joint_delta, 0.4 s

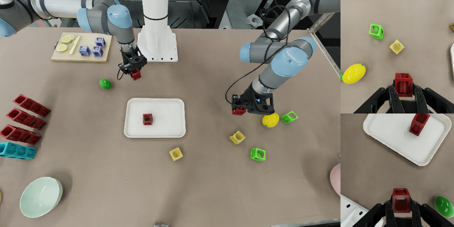R joints 17 -64 111 -94 102 48, 274 -125 71, 0 -1 -100, 50 -87 1, 45. L joints -51 -109 -97 -99 -123 -41, 521 384 105, 0 0 -100, -16 -99 0, 45. Camera 804 10 700, -41 7 -91, 5 100 5

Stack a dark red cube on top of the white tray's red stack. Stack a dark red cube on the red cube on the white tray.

R502500508494500499460 L495502489510497505460
